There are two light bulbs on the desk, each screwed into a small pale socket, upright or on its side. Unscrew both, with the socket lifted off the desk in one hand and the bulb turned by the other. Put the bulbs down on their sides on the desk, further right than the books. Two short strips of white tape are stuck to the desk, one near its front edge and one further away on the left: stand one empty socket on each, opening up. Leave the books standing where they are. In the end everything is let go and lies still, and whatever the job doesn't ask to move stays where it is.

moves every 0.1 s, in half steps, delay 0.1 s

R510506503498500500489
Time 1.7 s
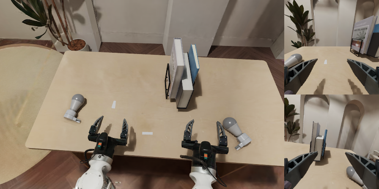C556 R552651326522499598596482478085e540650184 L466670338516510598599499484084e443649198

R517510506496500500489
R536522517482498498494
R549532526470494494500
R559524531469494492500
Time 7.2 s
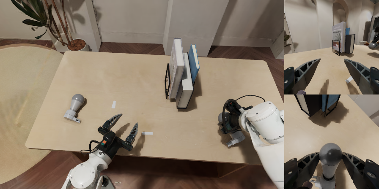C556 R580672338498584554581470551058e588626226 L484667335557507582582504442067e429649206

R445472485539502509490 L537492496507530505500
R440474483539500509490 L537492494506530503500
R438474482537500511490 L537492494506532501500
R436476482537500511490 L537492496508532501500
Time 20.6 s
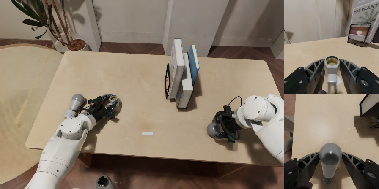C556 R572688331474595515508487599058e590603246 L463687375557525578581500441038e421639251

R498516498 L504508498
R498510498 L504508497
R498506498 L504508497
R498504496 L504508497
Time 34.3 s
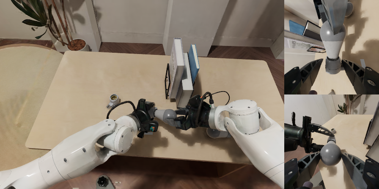C556 R519659334427559535562535570057e592611238 L506665344545561565495574433051e408625261

R493490491 L508500497500496504460
L502500500502500500460
L500498502502500500460
L500500502502500500460
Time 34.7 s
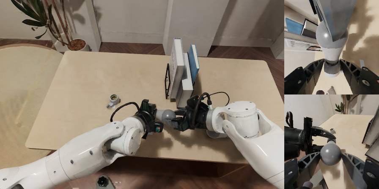C556 R519657333428560536563534569057e593611236 L508666343543562565495574433041e411625262

L500500502502500500460
R498502498513494492490
R498502498524488483490
R498502498529484479490
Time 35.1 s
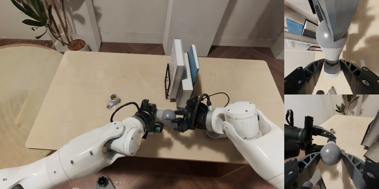C556 R518657333430561539562524575057e594610236 L508666343543562566495574434041e411625262

R500500500531484480490
R500500500531484480490
R502500500529484479490
R502500500529484479490
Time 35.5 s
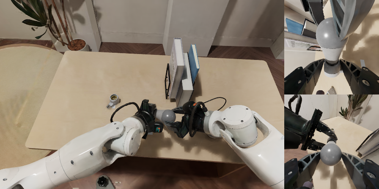C556 R518657333435561544554498584057e596609234 L507666343543562566495575434041e411625262

R502500500531484478490
R502500500531484478490
R502500500531484480490
R502500500531484480490
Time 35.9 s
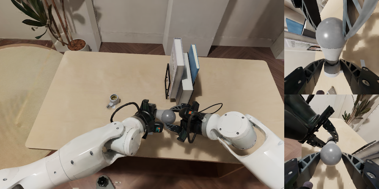C556 R518657333438560550541471586057e598607233 L507666343543562566495575434041e411626262

R502500502531484480490 Le503510492
R504500502531484480490 Le503510492
R504500502529484479490
R504498502529484479490
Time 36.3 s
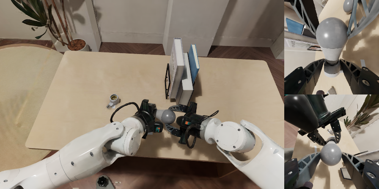C556 R518657333441558556525447581057e599606231 L507666343543562566495575434041e411626261

R504498500531486480490
R506498501531486480490
R506496501531484480490
R506496501531484480490
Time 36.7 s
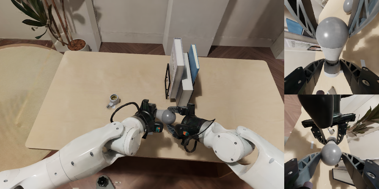C556 R519657333442553562506428569057e600605230 L507665343543561566495575434041e411626261

R506496501531486480490
R510494499518492488490
R512492497504498497490
R512492497
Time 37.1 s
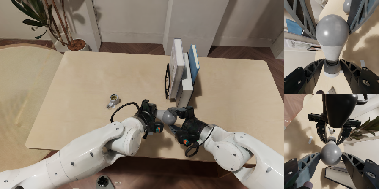C556 R520657332442550564495419559057e602604228 L508665343544561566495575434041e411627261

R508494501
R506496503
R503496504
R503496504
R503496504
R503496504
R504496502
R504498502
R508494497
R511490489
